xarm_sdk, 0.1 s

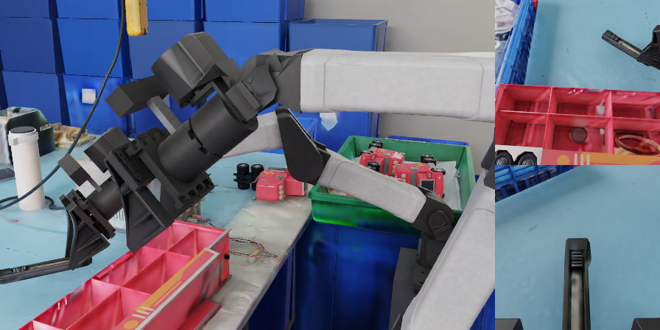R 605 64 50, 51 65 -57, 78 -63 -1, 24. L 337 234 226, 75 1 -66, 2 -100 0, 74. Camera 20 752 507, 33 -89 -31, -94 -35 0
right.set_servo_cartesian([605.0, 64.2, 50.1, -178.7, -55.6, 49.9])
right.set_gripper_position(278)
left.set_servo_cartesian([336.6, 233.5, 226.3, 180.0, -48.4, 1.1])
left.set_gripper_position(850)

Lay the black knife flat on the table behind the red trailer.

right.set_servo_cartesian([601.4, 72.9, 20.8, -178.1, -54.7, 50.3])
right.set_gripper_position(94)
left.set_servo_cartesian([336.6, 233.5, 226.2, 180.0, -48.3, 1.1])
